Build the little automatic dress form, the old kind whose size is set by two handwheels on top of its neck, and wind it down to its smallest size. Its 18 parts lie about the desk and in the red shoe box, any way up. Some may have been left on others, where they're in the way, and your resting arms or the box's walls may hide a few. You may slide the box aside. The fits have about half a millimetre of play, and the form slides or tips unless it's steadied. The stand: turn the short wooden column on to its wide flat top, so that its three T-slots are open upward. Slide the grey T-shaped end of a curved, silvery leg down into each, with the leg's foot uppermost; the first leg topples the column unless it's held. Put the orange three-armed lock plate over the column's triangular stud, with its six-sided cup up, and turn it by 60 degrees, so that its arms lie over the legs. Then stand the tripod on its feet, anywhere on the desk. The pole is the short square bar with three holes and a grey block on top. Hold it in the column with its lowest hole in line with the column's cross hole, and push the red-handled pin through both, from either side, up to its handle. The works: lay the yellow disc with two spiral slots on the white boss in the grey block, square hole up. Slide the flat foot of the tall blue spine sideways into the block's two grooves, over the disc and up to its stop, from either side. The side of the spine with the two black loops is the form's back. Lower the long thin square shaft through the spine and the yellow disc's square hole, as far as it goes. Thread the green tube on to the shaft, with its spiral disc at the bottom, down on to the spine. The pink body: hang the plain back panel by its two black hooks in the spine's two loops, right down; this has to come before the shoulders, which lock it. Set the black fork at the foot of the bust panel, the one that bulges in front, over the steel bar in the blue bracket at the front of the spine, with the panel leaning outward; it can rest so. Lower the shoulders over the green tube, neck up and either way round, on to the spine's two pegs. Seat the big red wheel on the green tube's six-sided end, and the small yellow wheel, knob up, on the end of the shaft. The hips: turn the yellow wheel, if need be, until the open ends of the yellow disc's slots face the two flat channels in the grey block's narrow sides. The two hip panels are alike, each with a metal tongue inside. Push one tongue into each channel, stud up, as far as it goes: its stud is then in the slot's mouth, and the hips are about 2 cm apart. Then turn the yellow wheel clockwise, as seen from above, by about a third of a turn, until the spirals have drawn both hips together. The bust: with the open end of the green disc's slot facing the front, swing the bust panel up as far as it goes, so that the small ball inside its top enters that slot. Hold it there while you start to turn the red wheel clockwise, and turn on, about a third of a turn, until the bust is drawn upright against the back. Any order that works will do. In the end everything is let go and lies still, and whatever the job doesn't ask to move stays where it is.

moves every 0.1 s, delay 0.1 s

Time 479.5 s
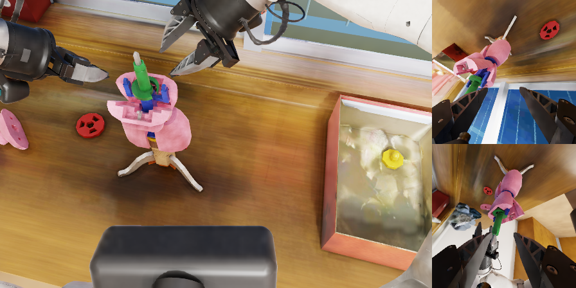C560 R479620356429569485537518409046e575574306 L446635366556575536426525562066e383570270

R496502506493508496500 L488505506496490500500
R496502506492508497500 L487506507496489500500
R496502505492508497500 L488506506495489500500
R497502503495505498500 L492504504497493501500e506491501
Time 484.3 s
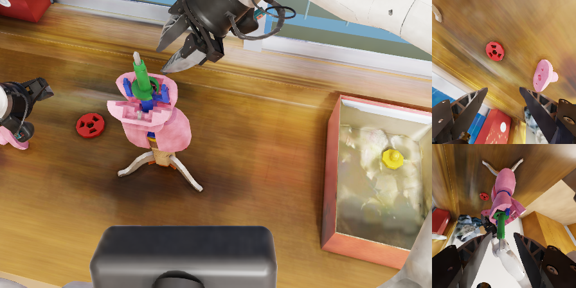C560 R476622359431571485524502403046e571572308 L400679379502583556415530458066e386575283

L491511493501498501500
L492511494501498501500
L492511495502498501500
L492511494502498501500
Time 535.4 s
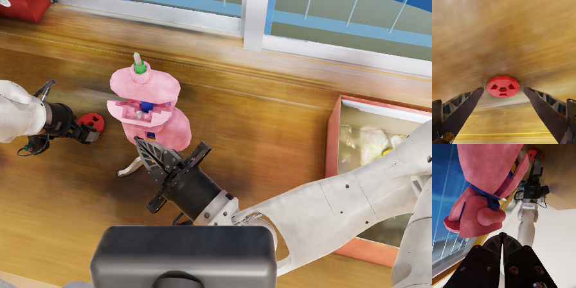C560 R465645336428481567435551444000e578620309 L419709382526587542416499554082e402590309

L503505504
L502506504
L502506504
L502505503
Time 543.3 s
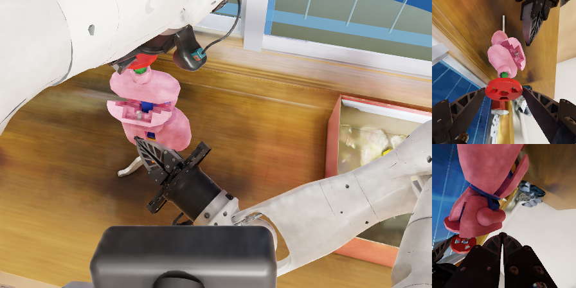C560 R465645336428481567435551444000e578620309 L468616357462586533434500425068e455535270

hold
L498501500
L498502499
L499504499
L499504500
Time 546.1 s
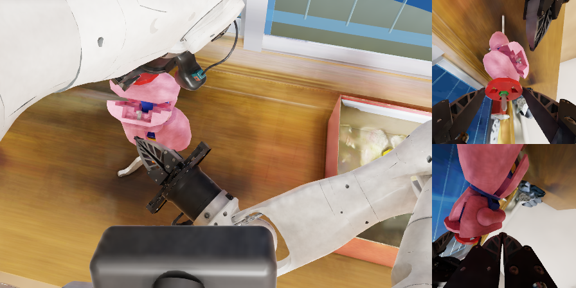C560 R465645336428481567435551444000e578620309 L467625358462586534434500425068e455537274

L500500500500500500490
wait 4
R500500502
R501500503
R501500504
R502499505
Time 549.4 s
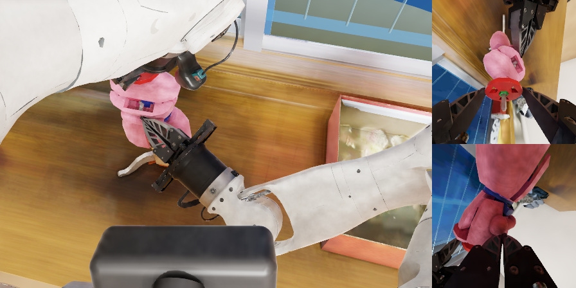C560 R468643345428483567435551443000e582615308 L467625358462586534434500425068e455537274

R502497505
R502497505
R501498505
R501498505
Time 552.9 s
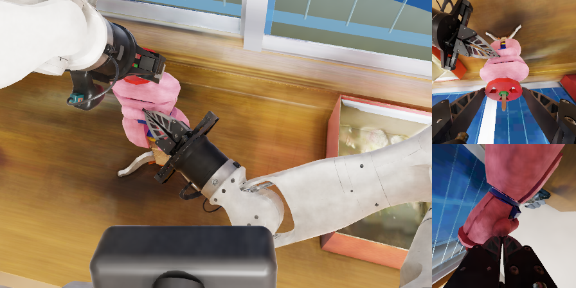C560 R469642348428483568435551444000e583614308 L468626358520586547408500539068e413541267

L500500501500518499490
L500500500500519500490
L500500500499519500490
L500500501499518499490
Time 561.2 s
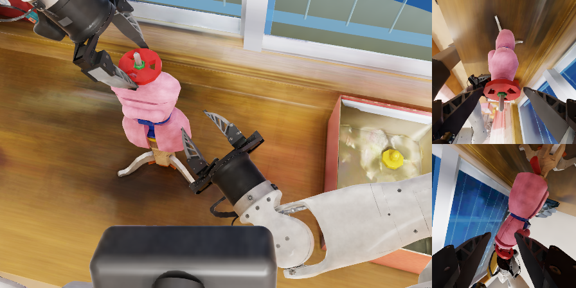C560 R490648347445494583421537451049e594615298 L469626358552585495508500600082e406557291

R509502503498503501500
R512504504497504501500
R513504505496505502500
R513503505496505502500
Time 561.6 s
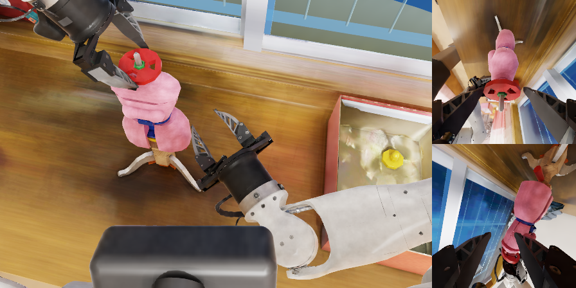C560 R494650349450497586418534453049e596615296 L469626358552585495508500600082e406557291

R513503505496504501500
R514504505496504501500
R508501503498503501500
R508501503498503501500
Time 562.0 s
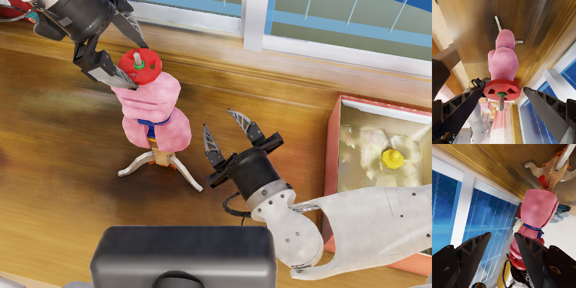C560 R500651350455501589415530457049e598614294 L469626358552585495508500600082e406557291

R511503503496504501500
R514503504496505501500
R513502504497505501500
R514502505497505501500
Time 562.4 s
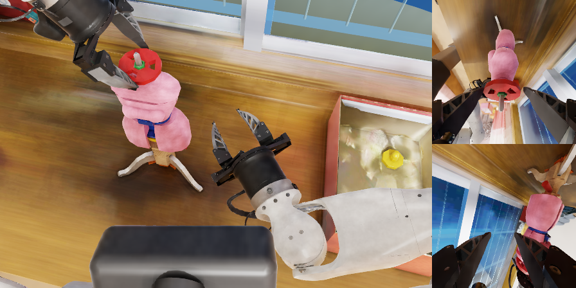C560 R504653352461505592412527461049e599614292 L469626358552585495508500600082e406557291

R513503505496505501500
R508501503498503501500
R509500502498503501500
R513502503497505501500
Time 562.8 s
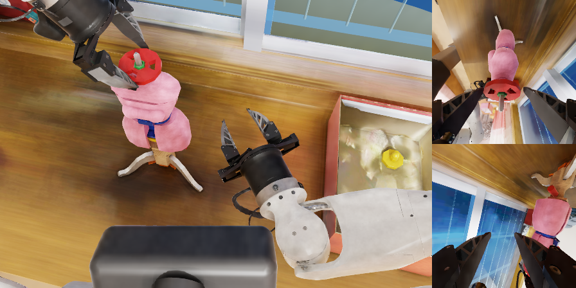C560 R509655353466509594410524465049e601613290 L469626358552585495508500600082e406557291

R514502504497505502500
R513502504497505502500
R513503504497505501500
R513503503497505501500
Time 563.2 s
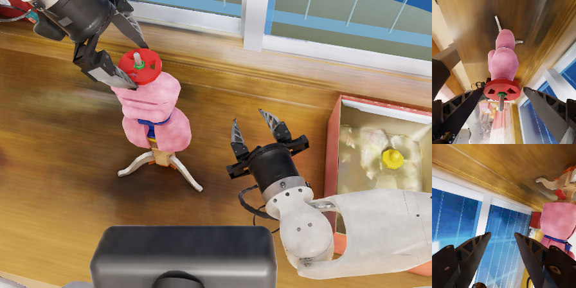C560 R515656355473513595407521470049e602613288 L469626358552585495508500600082e406557291

R509501502498503501500e505503492
R509501502498503501500e505503492
R512503502497504501500
R513504502496505501500
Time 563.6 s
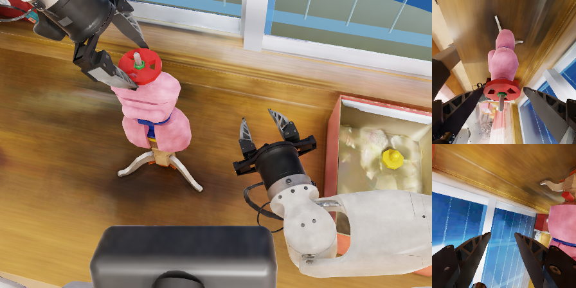C560 R519657356478517596405519475049e604613286 L469626358552585495508500600082e406557291

R514503502496505501500
R514502503497505501500
R514502503497505501500
R508501502499503501500
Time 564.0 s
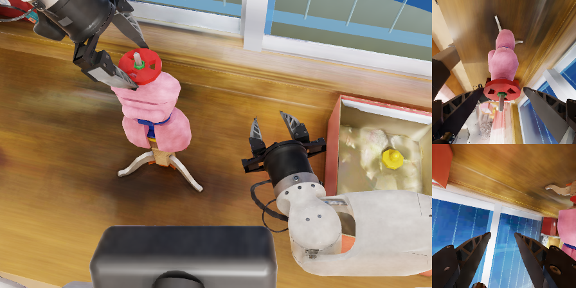C560 R525659356485522596403516481049e605613283 L469626358552585495508500600082e406557291

R508500502499504501500
R512503502497505501500
R513504501497505502500
R514503501497505502500
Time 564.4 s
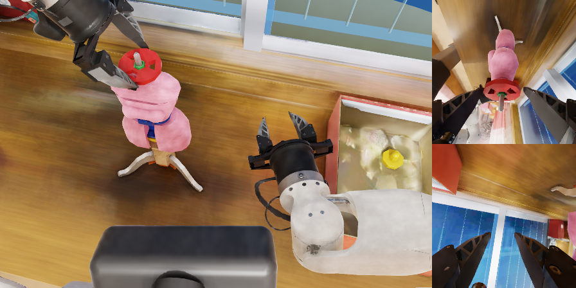C560 R530661357490525596402514487049e606612282 L469626358552585495508500600082e406557291

R514503502497505501500
R514502502497505501500
R514502502497506501500
R514502501497506502500
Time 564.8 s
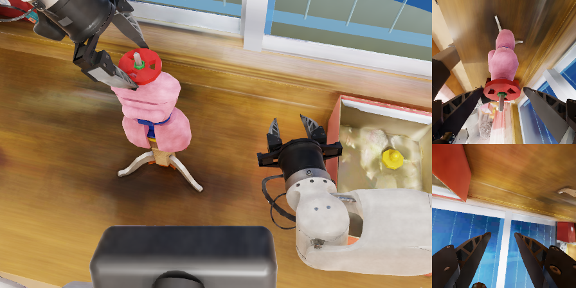C560 R535663357497530595401512494049e607612280 L469626358552585495508500600082e406557291

R513503501498505502500
R514503502498505501500
R515504502497506501500
R514502501497506502500
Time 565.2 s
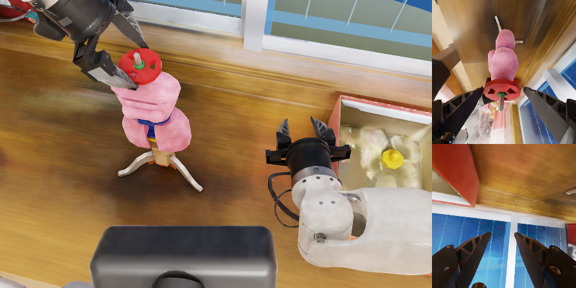C560 R541665357504534594400510501049e608611279 L469626358552585495508500600082e406557291

R514502501498505502500
R514502501498505501500
R514504501497506501500
R514503502497506502500
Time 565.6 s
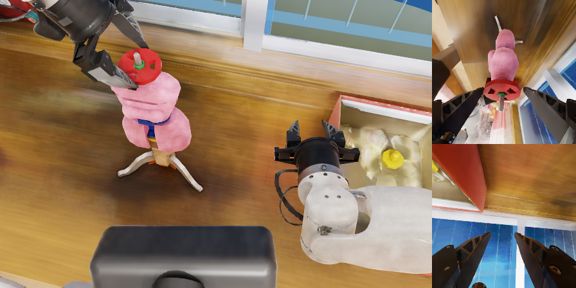C560 R547667357511539592401508508049e609611277 L469626358552585495508500600082e406557291

R514503501497506502500
R512502501498505502500
R512502501498505502500
R514503501498506502500
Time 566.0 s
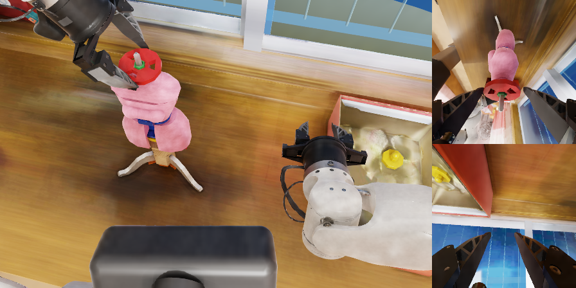C560 R552669357517543589401506516049e609610276 L469626358552585495508500600082e406557291

R515503501498506502500
R515504501497506501500
R514503501497506501500
R510501501499505501500
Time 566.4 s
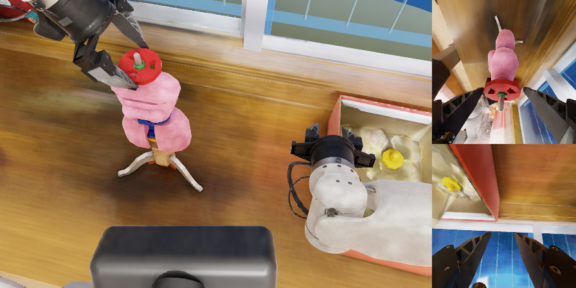C560 R558671357523548585403504524049e610610275 L469626358552585495508500600082e406557291

R511502501499505502500
R513505500497506502500
R514505500497506502500
R514504501498506503500
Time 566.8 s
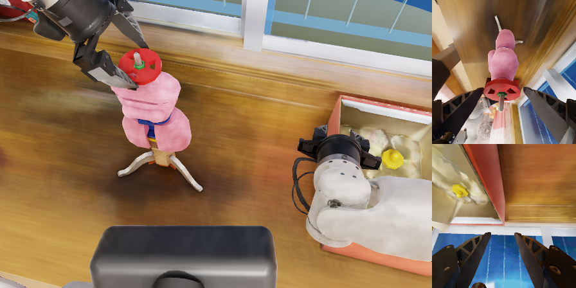C560 R563673357528552581405503531049e610610274 L469626358552585495508500600082e406557291

R514504501498507503500
R509501501499504501500
R508502501498504501500
R511505500497506502500
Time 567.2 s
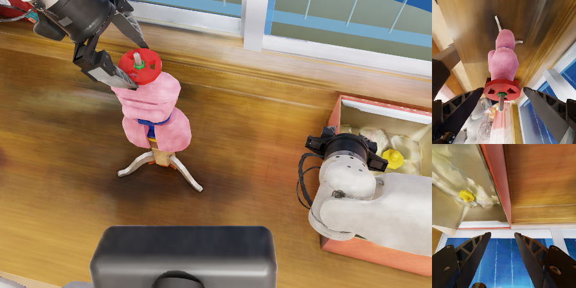C560 R567675356533555577408501539049e610609274 L469626358552585495508500600082e406557291

R513504501498507503500
R513504500498507503500
R513504500497506502500
R513505501497506502500
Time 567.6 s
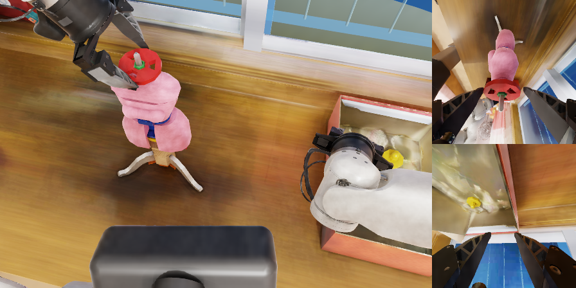C560 R572678356538560571412500547049e610609274 L469626358552585495508500600082e406557291

R513505501498507503500
R513505501498507503500
R512506501497507503500
R510505501498506502500
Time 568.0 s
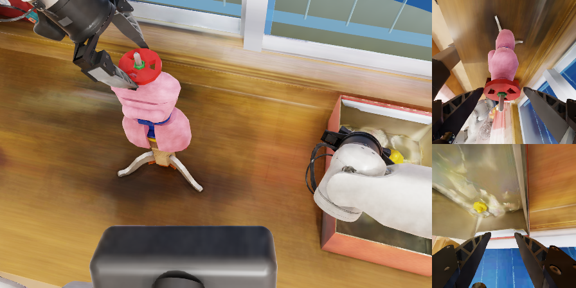C560 R578681355542565564417499556049e610609274 L469626358552585495508500600082e406557291

R509504501498506503500
R510507500497507504500
R512507501497507503500
R512507501497507503500
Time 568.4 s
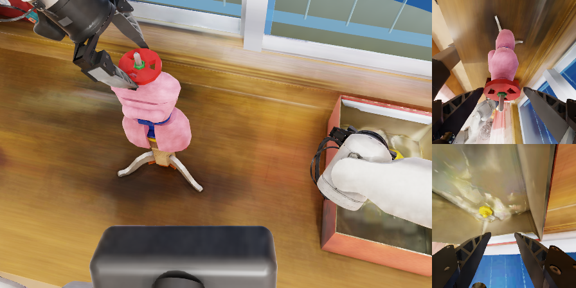C560 R582683355545569556423498564049e610609274 L469626358552585495508500600082e406557291

R507504501498505502500
R507505501498505503500
R509508500497507504500
R511508501497508504500e498495506
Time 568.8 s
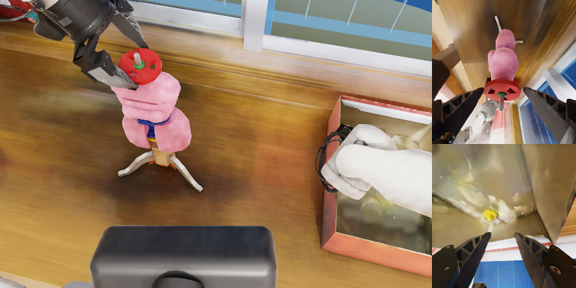C560 R586686354546574549429498570049e610609275 L469626358552585495508500600082e406557291

R509508501497507504500e498494507
R507503503499504502500
R506503502499504502500
R506505501498505502500
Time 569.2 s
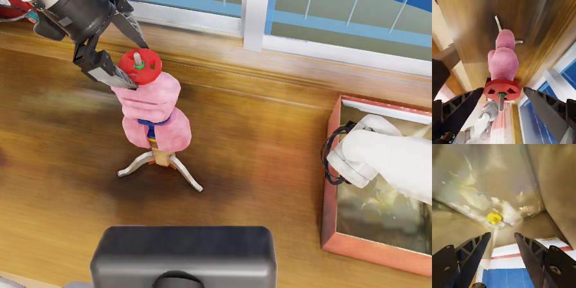C560 R590689354547578542436497577049e609608276 L469626358552585495508500600082e406557291

R507505502498505502500
R506506501498504503500
R505505501498504503500
R505504501498504502500
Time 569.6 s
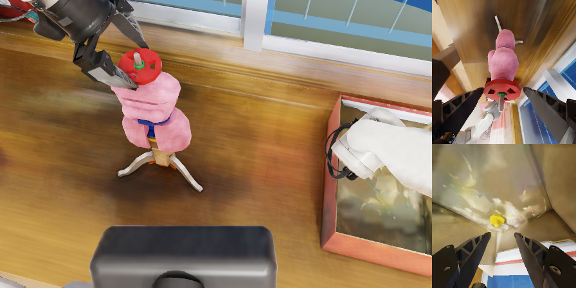C560 R592691354547581536441498581049e609608277 L469626358552585495508500600082e406557291

R504503501498503501500
R503504500499503502500
R503504500499503502500
R503503501499502501500e499495504
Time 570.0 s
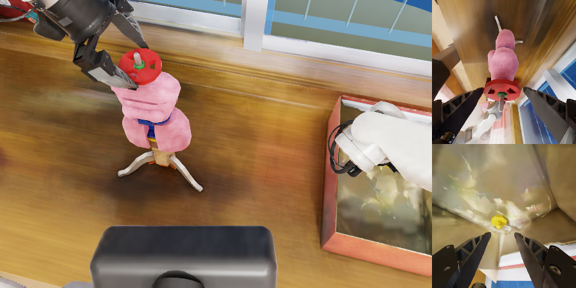C560 R594693354546583532446498584049e609608278 L469626358552585495508500600082e406557291

R502503501499502501500e498495504
R503501502499502501500
R503502502499502502500
R502502502500502502500
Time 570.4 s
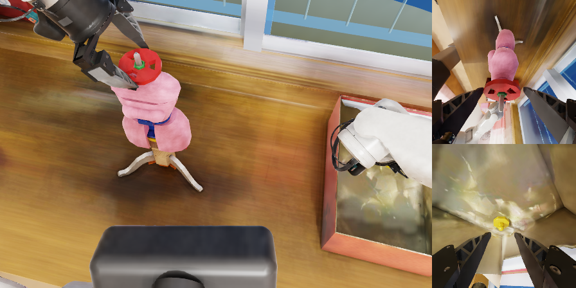C560 R595695354546584528449499586049e608607279 L469626358552585495508500600082e406557291

R502502502500502501500
R502502501499502501500
R502502501499502501500
R503503500499502501500
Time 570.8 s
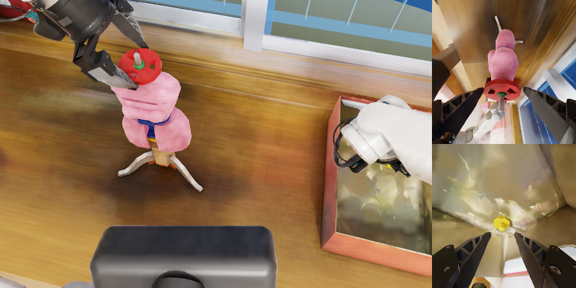C560 R596695354545585526451499587049e608607280 L469626358552585495508500600082e406557291

R502504500499502502500
R502503501499502502500
hold
Re499496503
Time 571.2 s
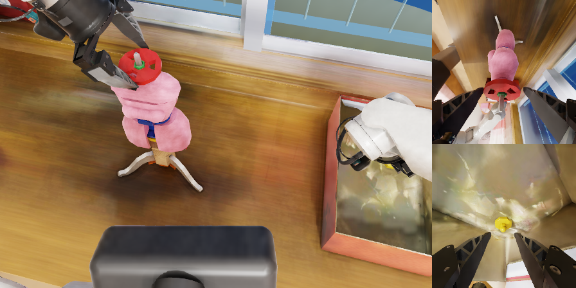C560 R598696354544587523454500589049e608607280 L469626358552585495508500600082e406557291

Re499496503
R500499502
hold
hold
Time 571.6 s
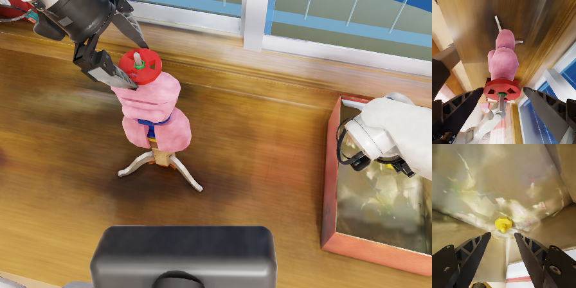C560 R598697354544587523454500589049e607606281 L469626358552585495508500600082e406557291

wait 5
R501503501500500500482
R502506502500500499482
R503510502500499499490
R504511502
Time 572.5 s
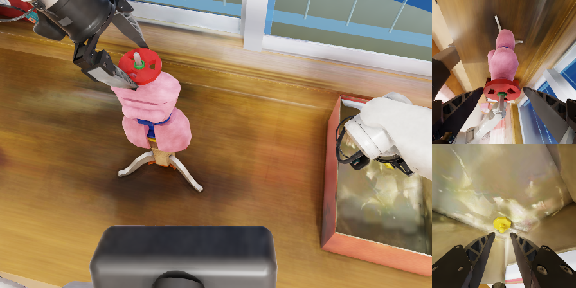C560 R598698355544586524454499589033e607607281 L469626358552585495508500600082e406557291

R505510501
R504509501
R502508500
R502507500
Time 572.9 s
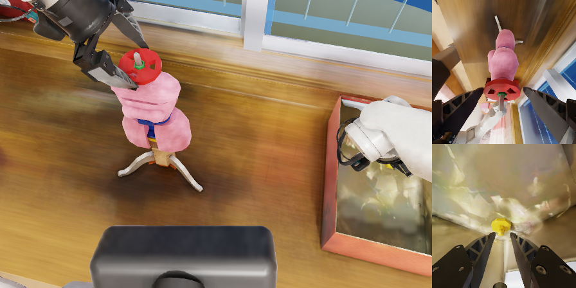C560 R600701356545586525453499588032e606608282 L469626358552585495508500600082e406557291

R503507500
R503507500
R502507499
R502506499
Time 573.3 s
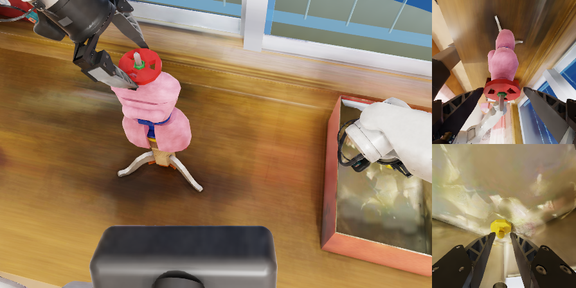C560 R601703357545586525453499588032e606608283 L469626358552585495508500600082e406557291

R502505499499499499500
R502505500
R502505500
R502505499
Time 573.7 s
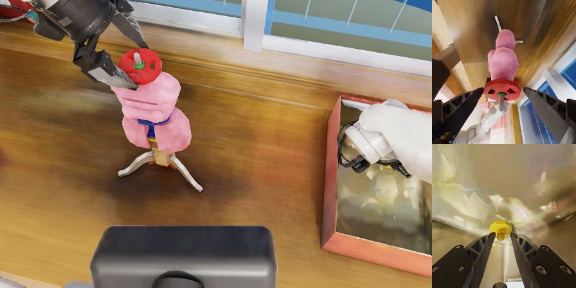C560 R601705358545586524453500588032e606609284 L469626358552585495508500600082e406557291

R501504499
R501504499
R501504500
R502505499
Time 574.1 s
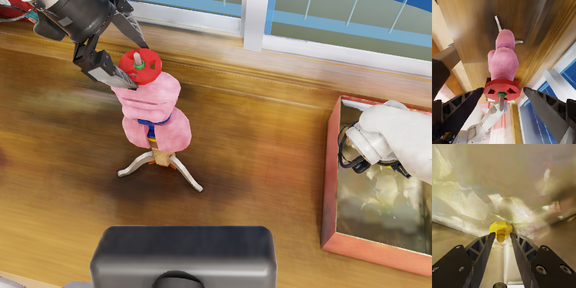C560 R602706358545586525453500588032e605609284 L469626358552585495508500600082e406557291

R502505499
R502505499
R501505500
R501504499
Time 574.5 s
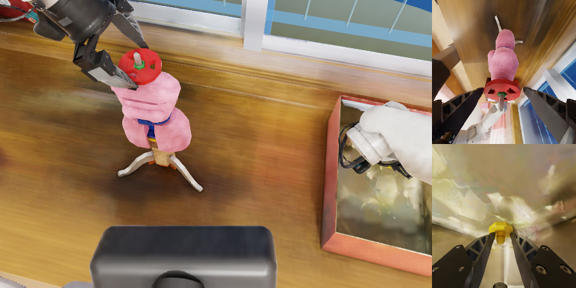C560 R603707358545586525453500588032e605610285 L469626358552585495508500600082e406557291

R500503498
R500502498
R500502498499500500467
R500501499499500500467
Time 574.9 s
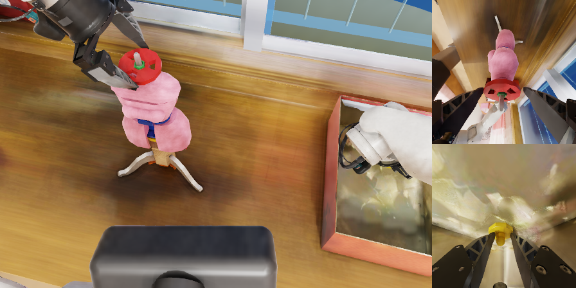C560 R603708358545586524453500588025e605610285 L469626358552585495508500600082e406557291

R500501499500500500482
R500501498500500500484
R500501498500500500484
R501501498499500500484
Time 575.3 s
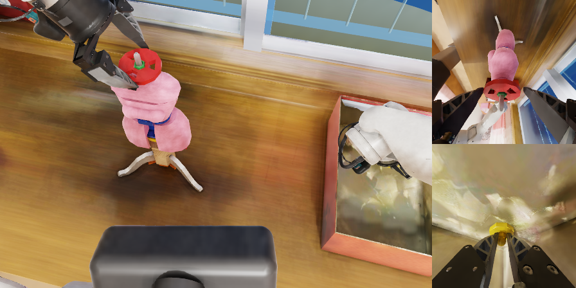C560 R603708358545586525453500588017e605610285 L469626358552585495508500600082e406557291

R501501498
R501501498
R501501498
R501501498
R501501498
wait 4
R500495499
R500489499
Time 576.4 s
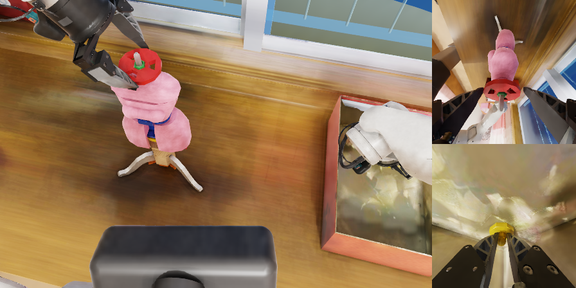C560 R603708358545586524453501588017e605610285 L469626358552585495508500600082e406557291

R499488503
R498486506 L499498500
R497484506503499500490 L498496500
R496482508504499500490 L497495500
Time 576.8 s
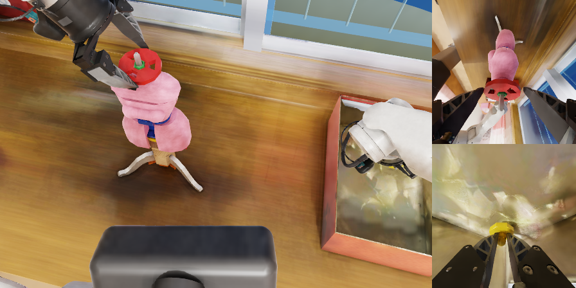C560 R603704357545586523453501588017e606609283 L469625358552585495509500600082e406557290

R496482507503499500490 L496495500
R496481508503498500490 L496495500
R497483507503498500490 L497496501
R495484509504498500490 L495495501
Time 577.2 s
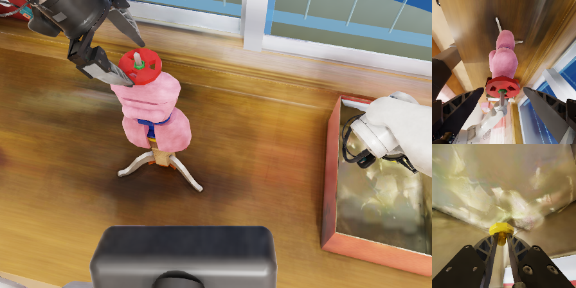C560 R602699358545586525452499588017e607607281 L468623357552585495509500600082e405556290

R492484510504498500490 L494494500
R491484511505497500490 L493493500
R492484511505497499490 L493494500
R492484510505497500490 L493494501
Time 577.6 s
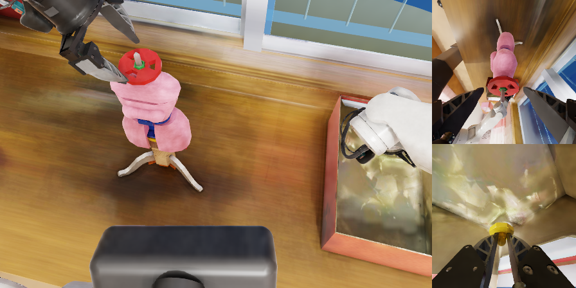C560 R600694360544584530449496586017e608606280 L466621357552585495509500600082e405556289

R491484511505497500490 L494494501
R492484511505497500490 L494493501e503496497
R492485510505497500490 L494494500e503495497
R492485510505497500490 L492498500500499499500
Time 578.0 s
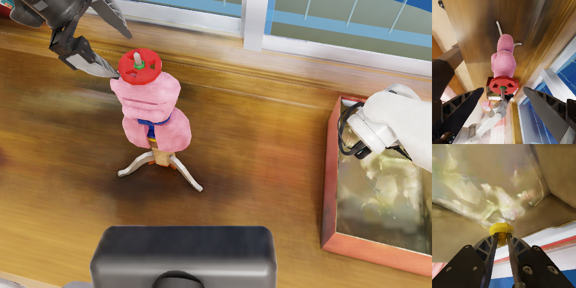C560 R597689363543583536446492584017e608605280 L463619358552585495508500600082e405556288

R491485510505497500490 L491501500500498498500
R490485510506497499490 L489503500500498497500
R490485510506497499490 L490503500500498498500
R490485509505497500490 L490503500500498498500
